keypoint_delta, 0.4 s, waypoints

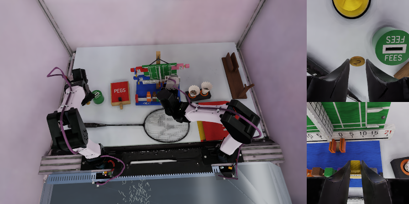R 67 844 526, -1 29 96, 100 1 1, 16. L -380 895 485, -36 87 34, 73 3 69, 25. Camera 978, -1 88 47, 100 2 0

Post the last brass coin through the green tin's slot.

R500500500516501500485501500 L541492511435424551455429566
